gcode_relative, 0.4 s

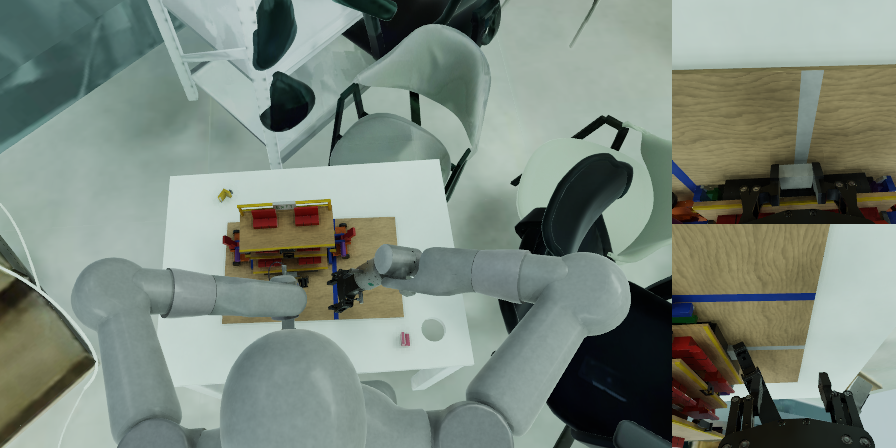R 339 -48 119, 1 51 -86, -100 0 -1, 53. L 411 60 24, 43 0 -90, 0 100 0, 30. Camera 18 -35 1278, 40 -2 -92, -7 -100 -1

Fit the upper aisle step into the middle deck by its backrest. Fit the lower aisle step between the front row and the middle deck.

T1 G91 G1 X0.0 Y0.0 Z0.0 A0.0 B0.0 C0.0 S54.1
T2 G91 G1 X12.5 Y0.0 Z0.0 A0.0 B0.0 C0.0 S0.0
